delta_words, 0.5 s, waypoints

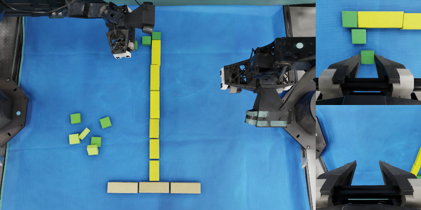R 229 636 198, 1 100 0, -100 1 1, 47. L -63 784 385, 34 94 -2, -1 -1 -100, 26. Camera 801, 2 97 23, 100 -2 0

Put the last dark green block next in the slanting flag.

R right 0 open 1 L right 9 up 7 away 3 tipaway 1 tipright 2 close 13
